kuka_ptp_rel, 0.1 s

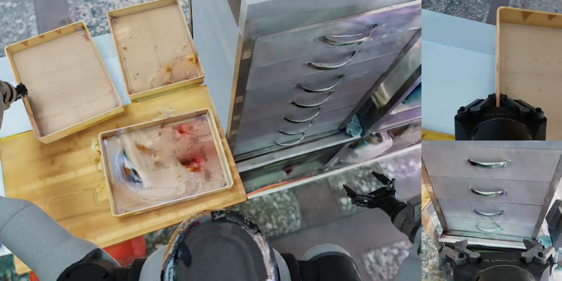R joints -109 65 85 112 14 -26 -66, 295 -460 147, 74 31 -59, 38 -93 -2, 102. L joints 147 37 -54 -46 -146 31 2, 638 639 102, 47 12 -88, 43 -90 11, 7. Camera 1 13 1232, 37 -2 -93, -3 -100 1

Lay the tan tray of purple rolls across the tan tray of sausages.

L: PTP_REL {A1 -2.84, A2 -1.01, A3 0.51, A4 -2.81, A5 0.46, A6 0.00, A7 -1.81}
L: GRIP(0.0)
